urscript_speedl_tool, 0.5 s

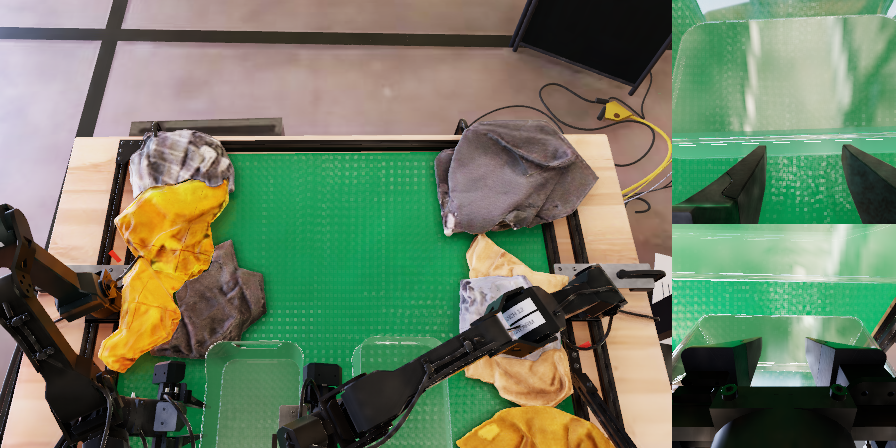R -48 967 71, -41 91 1, 0 2 -100, 41. L -229 976 78, 69 73 1, -2 3 -100, 39. Camera 1032, 0 91 42, 100 0 0

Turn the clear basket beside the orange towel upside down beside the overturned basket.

speedl(in_tool([-0.015, -0.004, -0.032, 0.13, -0.16, 0.03]), a=5) # right
rq_move(127) # right
speedl(in_tool([0.027, -0.019, -0.027, -0.01, 0.11, 0.14]), a=5) # left
rq_move(128) # left
